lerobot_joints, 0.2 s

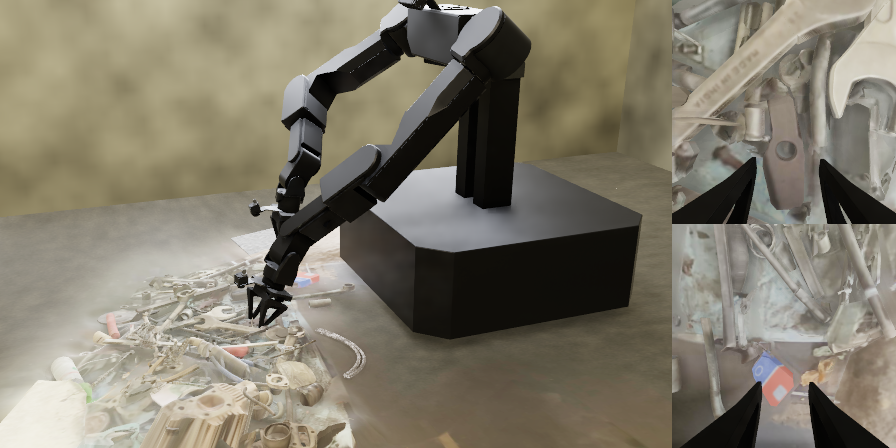R joints -47 34 96 -90 -99 -56 26, 369 -181 116, 17 0 -98, 0 -100 0, 37. L joints 40 9 -81 19 95 33 -10, 497 37 16, 44 4 -90, 24 -97 7, 49. Camera 891 1694 876, -32 -88 -34, -94 34 0
{"right_j1.pos": -46.7, "right_j2.pos": 33.7, "right_j3.pos": 95.8, "right_j4.pos": -90.5, "right_j5.pos": -99.3, "right_j6.pos": -56.5, "right_j7.pos": 25.9, "right_grip.pos": 37, "left_j1.pos": 40.5, "left_j2.pos": 9.2, "left_j3.pos": -81.2, "left_j4.pos": 18.9, "left_j5.pos": 95.4, "left_j6.pos": 33.4, "left_j7.pos": -9.6, "left_grip.pos": 49}

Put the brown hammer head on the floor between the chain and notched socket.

{"right_j1.pos": -46.7, "right_j2.pos": 33.7, "right_j3.pos": 95.8, "right_j4.pos": -90.5, "right_j5.pos": -99.3, "right_j6.pos": -56.5, "right_j7.pos": 25.9, "right_grip.pos": 38, "left_j1.pos": 40.3, "left_j2.pos": 8.4, "left_j3.pos": -81.2, "left_j4.pos": 20.0, "left_j5.pos": 95.4, "left_j6.pos": 33.7, "left_j7.pos": -9.6, "left_grip.pos": 38}
